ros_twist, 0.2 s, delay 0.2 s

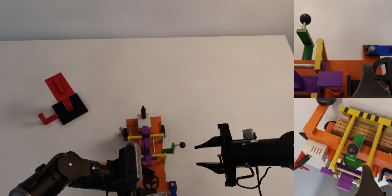R 251 -120 164, 23 71 -67, -93 -5 -37, 34. L 187 13 166, 5 -77 -64, -100 -6 0, 39. Camera 15 26 813, 54 -2 -84, -3 -100 0

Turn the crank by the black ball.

right_twist: {linear: {x: 0.001, y: 0.000, z: 0.002}, angular: {x: 0.00, y: 0.00, z: 0.00}}
right_gripper: {position: 0.035}
left_twist: {linear: {x: 0.098, y: 0.006, z: 0.001}, angular: {x: 0.00, y: 0.00, z: 0.00}}
left_gripper: {position: 0.000}
